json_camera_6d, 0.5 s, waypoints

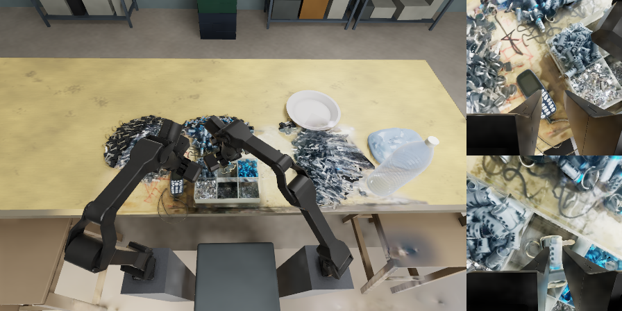R -22 21 973, -9 37 93, 87 -43 25, 10. L -183 33 853, 10 17 98, 88 44 -17, 22. Camera 908, 2 -53 -85
{"right": {"position": [-0.022, 0.021, 0.973], "rotation": [-0.485, -0.828, 0.281, 0.870, -0.425, 0.250], "gripper": 0.010}, "left": {"position": [-0.183, 0.033, 0.853], "rotation": [0.462, -0.881, 0.102, 0.881, 0.443, -0.166], "gripper": 0.022}}

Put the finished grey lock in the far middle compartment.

{"right": {"position": [-0.023, 0.037, 0.998], "rotation": [-0.476, -0.829, 0.294, 0.876, -0.418, 0.241], "gripper": 0.005}, "left": {"position": [-0.183, 0.033, 0.854], "rotation": [0.462, -0.881, 0.103, 0.881, 0.443, -0.166], "gripper": 0.023}}
